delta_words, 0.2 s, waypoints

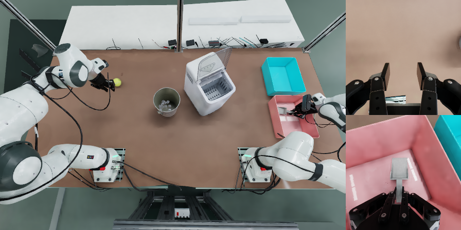R 907 1037 366, -27 96 11, 36 0 93, 19. L -416 793 442, 12 99 0, 99 -12 0, 45. Camera 1066, -1 95 32, 100 1 0

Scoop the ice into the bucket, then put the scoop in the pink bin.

R left 1 up 1 near 2 tipaway 0 close 18 L right 0 close 1
